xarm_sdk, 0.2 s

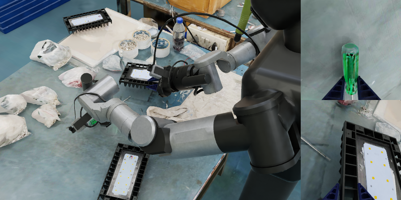R 495 -66 75, 84 10 -53, 35 -84 40, 25. L 581 140 11, 36 -24 -90, 90 -16 41, 17. Camera -65 723 1004, 39 -56 -73, -82 -57 0
right.set_servo_cartesian([494.9, -65.7, 74.9, 142.6, -48.5, 52.5])
right.set_gripper_position(205)
left.set_servo_cartesian([581.2, 140.5, 10.8, 155.7, 9.1, 75.7])
left.set_gripper_position(138)

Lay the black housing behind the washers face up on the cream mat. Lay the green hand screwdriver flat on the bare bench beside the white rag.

right.set_servo_cartesian([477.4, -78.9, 84.1, 142.3, -49.6, 55.1])
right.set_gripper_position(0)
left.set_servo_cartesian([581.2, 140.6, 11.1, 155.7, 9.1, 75.7])
left.set_gripper_position(0)
